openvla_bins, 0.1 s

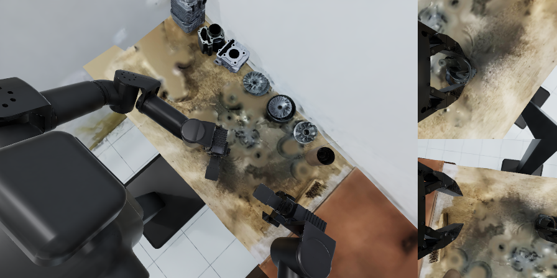R 238 254 742, -2 18 98, 59 -79 16, 70. L 31 59 897, -1 18 98, -98 -21 3, 69. Camera 912, 1 -18 -98

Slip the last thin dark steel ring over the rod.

128 128 128 128 128 128 174 128 128 128 128 128 127 208
